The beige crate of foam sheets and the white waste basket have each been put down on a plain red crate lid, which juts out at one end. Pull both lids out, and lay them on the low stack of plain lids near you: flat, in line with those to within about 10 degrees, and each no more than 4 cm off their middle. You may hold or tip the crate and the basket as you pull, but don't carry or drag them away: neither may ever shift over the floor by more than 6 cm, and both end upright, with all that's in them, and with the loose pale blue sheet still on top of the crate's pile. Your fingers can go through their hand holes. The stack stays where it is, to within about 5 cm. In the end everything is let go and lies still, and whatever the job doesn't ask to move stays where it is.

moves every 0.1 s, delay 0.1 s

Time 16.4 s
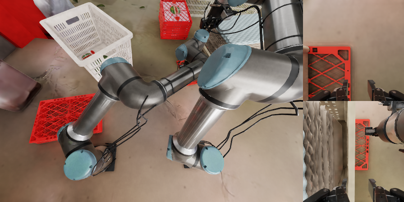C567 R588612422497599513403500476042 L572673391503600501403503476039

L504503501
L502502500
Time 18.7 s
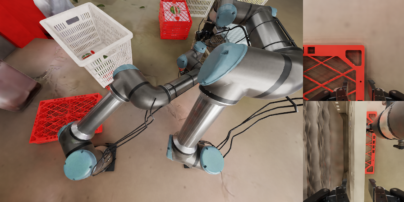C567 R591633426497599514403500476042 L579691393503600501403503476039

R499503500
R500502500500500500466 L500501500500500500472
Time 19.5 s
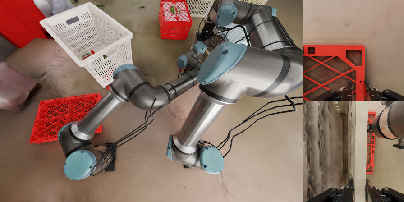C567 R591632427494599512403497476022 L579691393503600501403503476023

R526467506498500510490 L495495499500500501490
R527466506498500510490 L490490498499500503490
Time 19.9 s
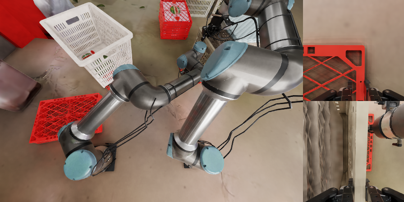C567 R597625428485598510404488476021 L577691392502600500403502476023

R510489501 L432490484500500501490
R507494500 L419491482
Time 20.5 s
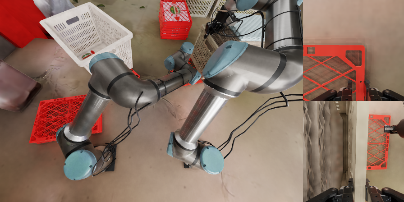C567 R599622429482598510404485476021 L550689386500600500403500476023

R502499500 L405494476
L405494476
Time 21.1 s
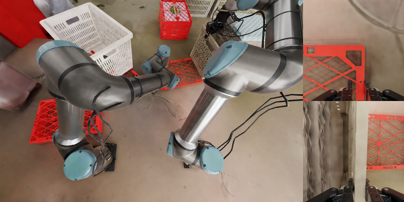C567 R599622429482598510404485476021 L516687377502600500403502476023

L449496488
L468496493
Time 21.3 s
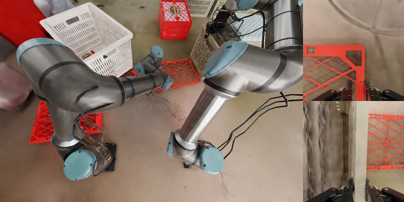C567 R599622429483598510404485476021 L508687375502600500403502476023

L482497496
L491497499
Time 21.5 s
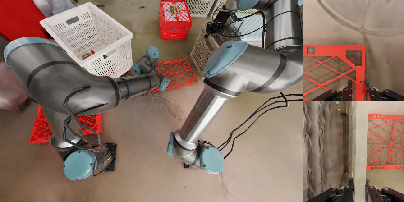C567 R599622429483598510404485476021 L504687374502600500403502476023

L496497500
L498497501
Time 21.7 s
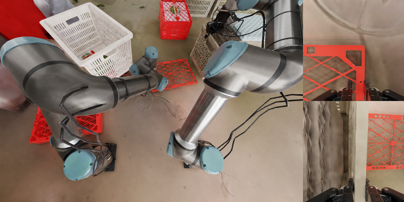C567 R600622429483598510404485476021 L503687374502600500403502476023

L499498501
hold
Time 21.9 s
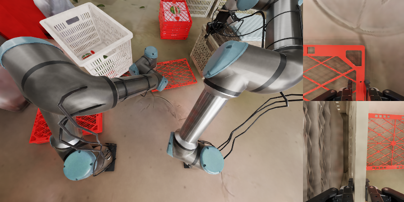C567 R600622429483598510404486476021 L503687374502600501403502476023

hold
hold
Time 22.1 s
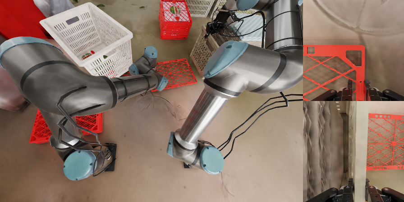C567 R599622429483598510404486476021 L503686374502600501403502476023

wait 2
R495507498500500498490 L494494490
R490514497501500496490 L488488481
R484524495502500493490 L476477463
R479531494502500491490 L467469449
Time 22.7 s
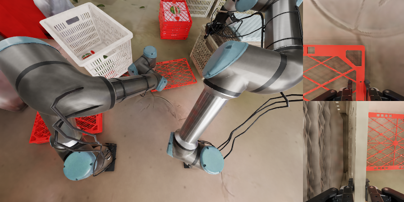C567 R598624429485598510404487476021 L501684371502600501403502476023

R478533494503500491490 L458464438
R478533494503500490490 L452463431
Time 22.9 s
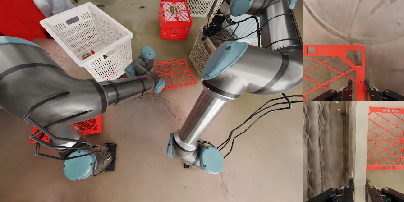C567 R595629428489599511403493476021 L495679363502600501403502476023

R482528495502500492490 L446466428
R485523496502500493490 L442468426
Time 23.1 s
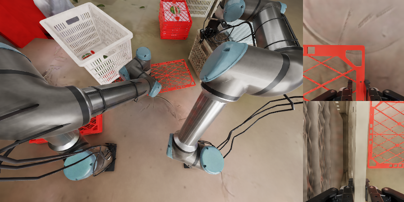C567 R593632427492599512403496476021 L491675357502600501403503476023

R490515498501500495490 L439473426
R493508499 L436477426
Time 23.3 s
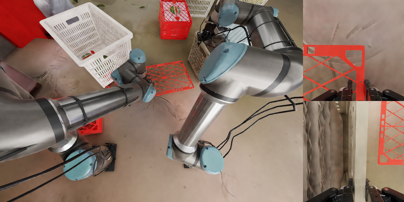C567 R592635427495599513403498476021 L484671348502600501403503476023

R496503499501500499522 L433483427
R497501500500500499522 L430488429
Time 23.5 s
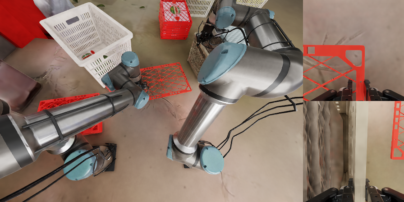C567 R591636426496599513403500476021 L476669339502600501403503476023

R498499500500500500522 L427493431
R498499500500500500522 L425496433
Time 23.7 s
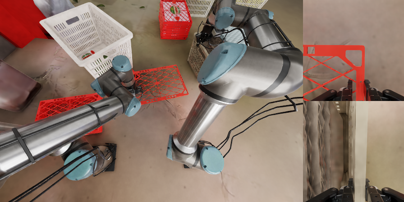C567 R591636426497599513403500476021 L468667331502600501403503476023

R499486498500500500521 L422499435
R500473497500500500505 L421501437
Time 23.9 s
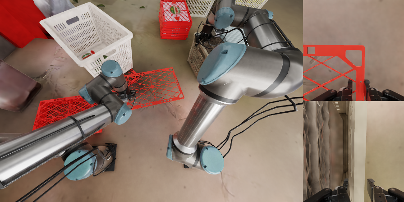C567 R590636426496599513403500476043 L459666323502600501403503476023

R500450493 L419502440
R500432491 L417502443
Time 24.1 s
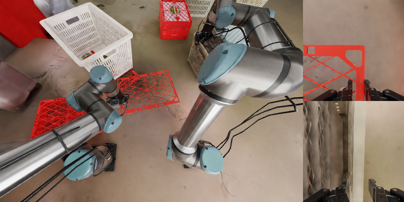C567 R590632426496599513403500476043 L449666315502600501403503476023

R490436488 L415502446
R480446487 L413502449500501499490
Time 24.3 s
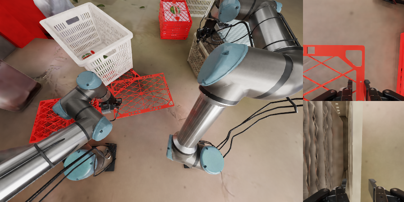C567 R590624425496599513403500476043 L439666309502600501403503476023

R480464490 L412502452
R484478493 L411502454
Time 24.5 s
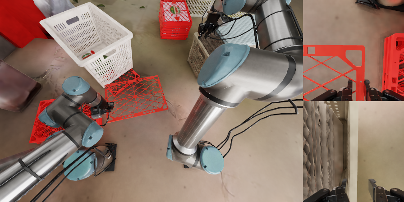C567 R587618423496599513403500476043 L428666303503600501403503476023

R491488496 L409502457
R496494498 L408502460
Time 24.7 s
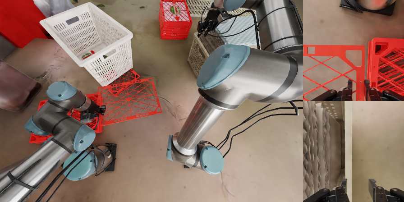C567 R585615422496599513403500476043 L414666297503600501403504476023

R498497499 L407501463
L406501465
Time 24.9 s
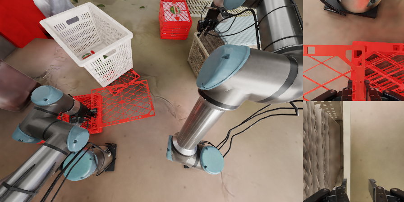C567 R585615422496599513403500476043 L406666293503600501403504476023

L405501468
L405500471
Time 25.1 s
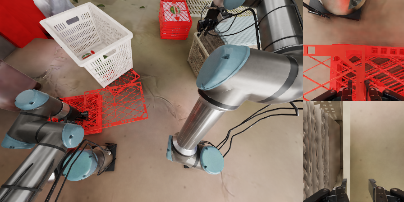C567 R585615422496599513403500476043 L394667289503600501403503476023

L403500474
L403500476500501500490
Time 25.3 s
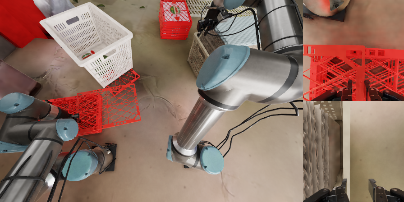C567 R585615422496599513403500476043 L383667286503600501403503476023

L402500478
L401500480
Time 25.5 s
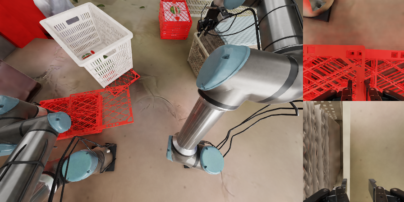C567 R585615422496599513403500476043 L371666284503600501403503477023

L400501481500502500490
L399501483
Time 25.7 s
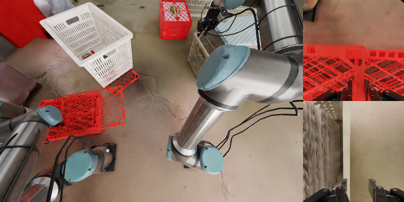C567 R585615422496599513403500476043 L360666282503600501403504477023

L399502484500503500490
L399503485
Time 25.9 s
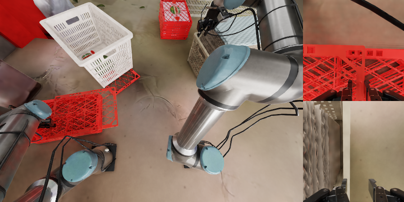C567 R585615422496599513403500476043 L348666280503600501402504478023

L405509486500503500490
L411514487
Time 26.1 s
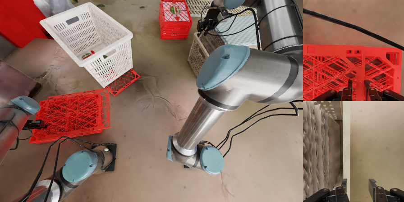C567 R585615422496599513403500476043 L336667278503600501402504479023

L433521490
L454527492
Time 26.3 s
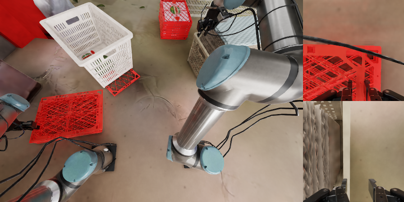C567 R585615422496599513403500476043 L325668277503600501402504480023

L473524495
L486519497
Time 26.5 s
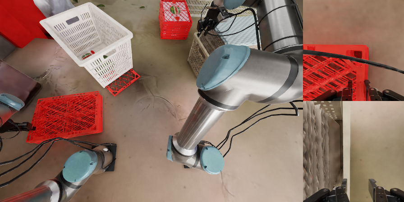C567 R585615422496599513403500476043 L320671276503600501402504481023

L493513498496501500515
L497509499493501499515
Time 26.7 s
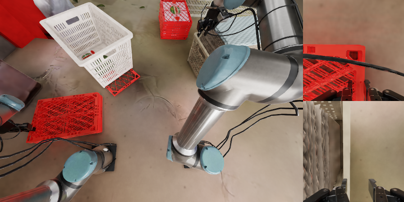C567 R585615422497599513403500476043 L319673276503600501402504481023

L498506499493500499515
L500500500500500500515
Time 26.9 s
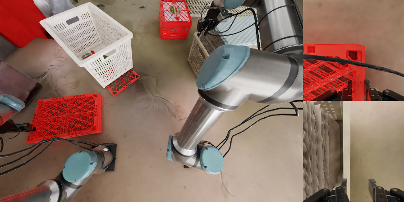C567 R585615422497599513403500476043 L319673276503600501402503481024

L500500500500500500513
hold
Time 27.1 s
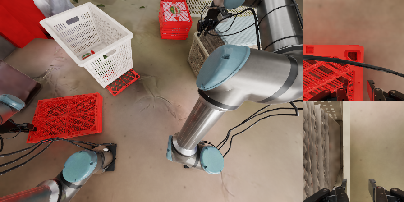C567 R585615422497599513403500476043 L319674276504600500402503481038

hold
hold
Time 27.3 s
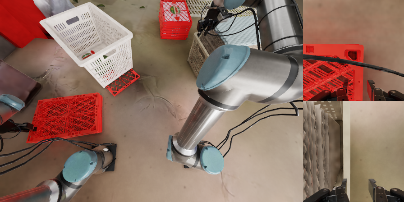C567 R585615422497599513403500476043 L319673276503600501402503481038

hold
hold
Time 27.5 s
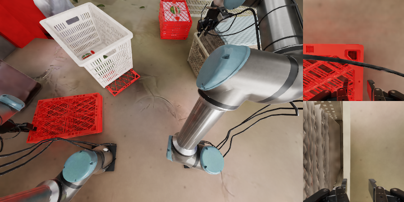C567 R585615422497599513403500476043 L319673276503600501402503481038

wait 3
R488500497 L501488501
R477500493 L503476501
R455499487 L510456508501504500500
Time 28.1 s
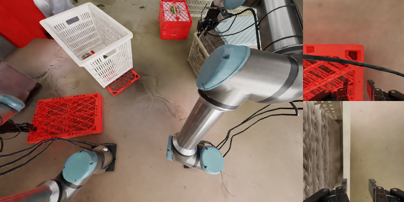C567 R584615422496599513403499476043 L319672276503600501402504481038

R437497481 L516439514503508499500
R424499477500501500500 L526431523506515499500
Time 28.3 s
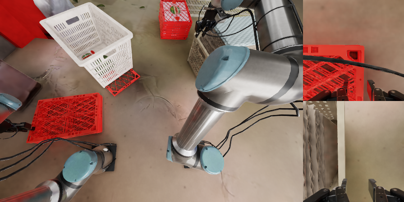C567 R578615420496599513403499476043 L320667276503600501402504482038

R416502474500502500500 L534429530509521498500
R412506471500504500500 L540429535511526498505
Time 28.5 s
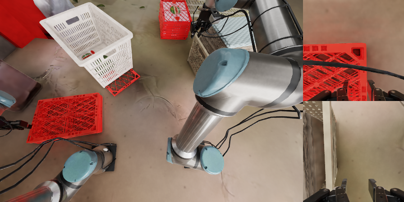C567 R569615418496599512403499476043 L323658279504600504401505489038

R410510470500506500500 L543430538512528498505
R411515468500509500500 L545431540513530498507
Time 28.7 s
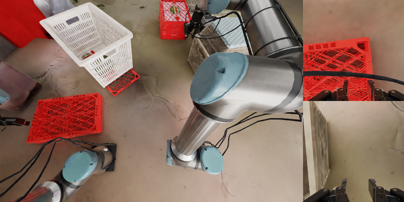C567 R558616414497599512402499478043 L328650284506599508400506500038

R412519468499511501500 L546432540513530498507
R414525467499514501500 L546432540513531497505
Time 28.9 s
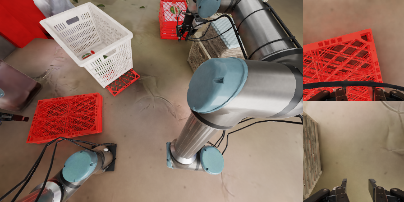C567 R548619410497599512402499482043 L334642288508599513401506513043

R415529466498516501500 L547432540513531497500
R418535466498518501500 L547432541513531497500
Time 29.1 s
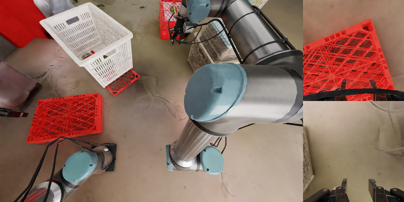C567 R537622407497599512401499488043 L339634293511598517404507526044

R420539465498520501500 L548431542513530498500
R422543465498522501500 L551433545512529498500
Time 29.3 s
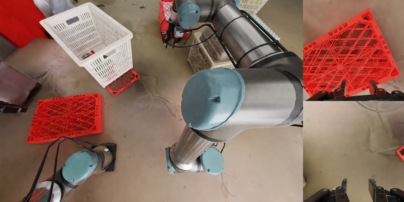C567 R528626403498599511400498496043 L345625298515597520408506538046

R424546465498524502500 L554435547512528498500
R425548465497525502500 L558441551511526498505
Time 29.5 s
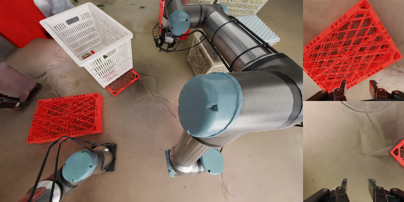C567 R518632398498599510400498505043 L351617304518596523413504549046

R426551465497526502500 L561447554510523498505
R426552465497526502500 L565456557508519498506
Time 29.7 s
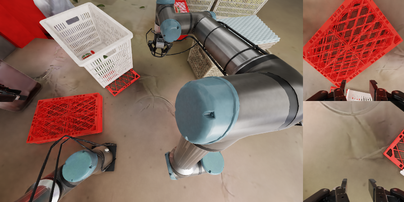C567 R509638394498600509401497516043 L358611310522594525419503559046

R426552465497526502500 L567463560506516499506
R426552464497526502500 L569472562504512499500
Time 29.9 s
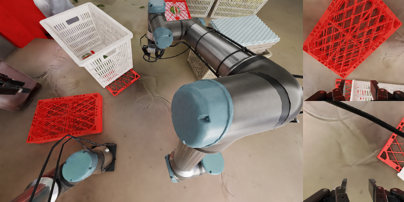C567 R501644390498600508404496527043 L365605317524593527424501565051

R426552464497526502500 L570479564503508499500
R426552464497526502500 L571485566502505500500
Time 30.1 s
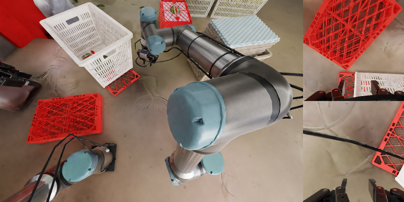C567 R492650386498600507407496537043 L374602324526593527427500569052

R426552465497526502500 L571490567501503500500
R427552465497526502500 L571493567
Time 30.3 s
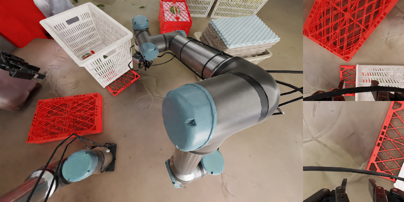C567 R483657382498600506412496547043 L382601332526593527428500570052

R427552465497526502500 L571495567
R435546469497523501500 L571496567
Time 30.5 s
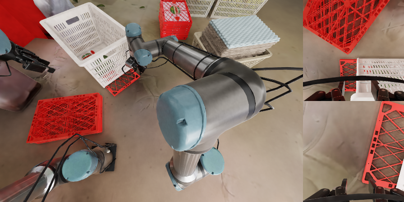C567 R474663378498600504418496557043 L390600340527593527429500570052

R443540472497520501500 L572496567
R460528481498514501500 L572496567
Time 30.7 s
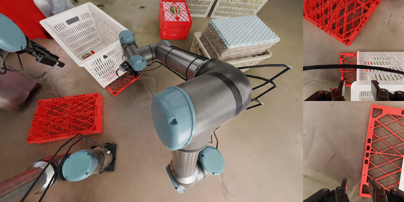C567 R467669374498600503424496565043 L399600348527593527429500570052

R474517488499509501500 L572496567
R485509494500505500500 L563497560
